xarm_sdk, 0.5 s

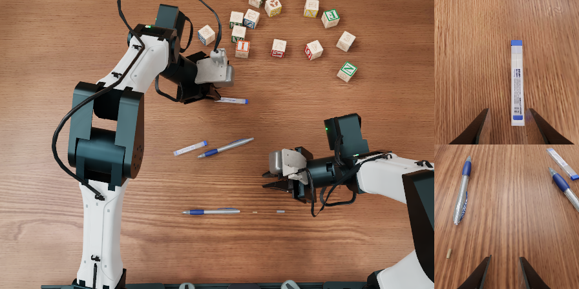R 234 -59 42, 0 84 -55, 100 -1 -3, 22. L 446 48 27, -5 -64 -77, -100 8 0, 29. Camera 30 54 898, 32 -1 -95, -1 -100 0
right.set_servo_cartesian([234.5, -58.9, 42.1, -177.4, -56.6, 87.1])
right.set_gripper_position(196)
left.set_servo_cartesian([446.0, 48.2, 26.8, -179.7, -39.7, -95.0])
left.set_gripper_position(264)

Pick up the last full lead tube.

right.set_servo_cartesian([234.4, -58.8, 42.3, -177.4, -56.6, 87.2])
right.set_gripper_position(197)
left.set_servo_cartesian([438.0, 46.1, 19.4, -181.6, -39.3, -93.7])
left.set_gripper_position(276)
